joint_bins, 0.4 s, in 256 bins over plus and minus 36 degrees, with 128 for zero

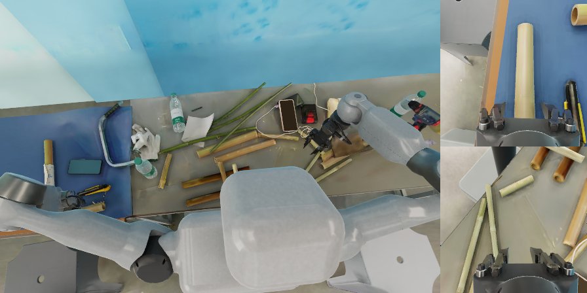R joints 88 22 -140 101 22 24 -70, 347 -370 157, -16 21 -96, 79 62 0, 39. L joints 100 36 14 -93 148 12 -14, 194 656 31, -3 14 -99, 99 13 -1, 64. Camera 26 40 1198, 34 -2 -94, -9 -100 -1

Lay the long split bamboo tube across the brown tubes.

128 128 128 128 128 128 128 112 138 130 126 130 123 131 136 65
